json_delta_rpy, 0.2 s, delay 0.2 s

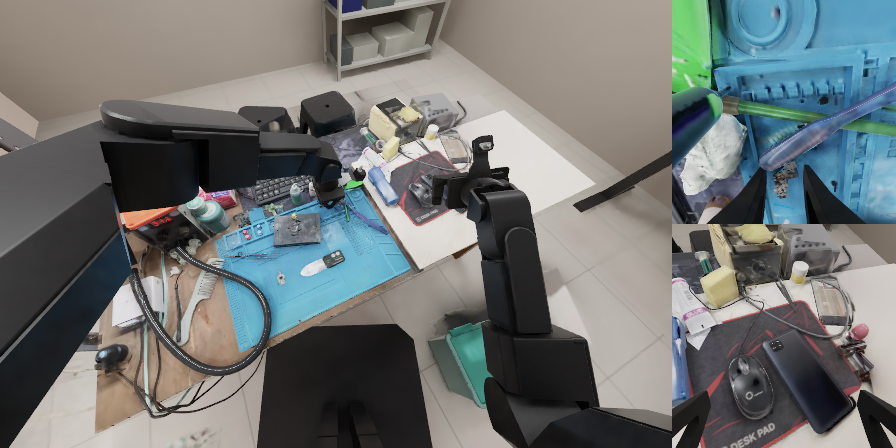R 555 -270 158, 84 -9 -54, 0 -99 16, 99. L 595 32 14, 1 -1 -100, -95 -30 -1, 24. Base. Camera 217 23 565, 48 -2 -87, -3 -100 0

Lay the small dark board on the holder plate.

{"left": {"position": {"x": -1.3, "y": -0.1, "z": -4.0}, "rotation": {"roll": 0.1, "pitch": 0.3, "yaw": -0.2}}, "base": {"forward": 0.0, "left": 0.0, "turn_left": 0.1}}
